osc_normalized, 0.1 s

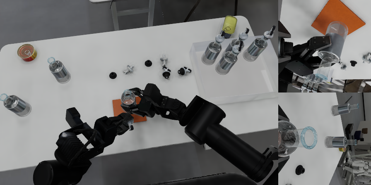R 451 41 85, 47 78 -42, 86 -52 0, 58. L 349 51 147, 37 -75 -56, 52 -33 79, 34. Camera 161 39 879, 37 -6 -93, -15 -99 0

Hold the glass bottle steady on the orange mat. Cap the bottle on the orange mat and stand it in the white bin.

[0.000, 0.000, 0.000, 0.000, 0.000, 0.000, 0.67, 0.033, 0.000, 0.030, -0.100, 0.114, 0.101, 1.00]
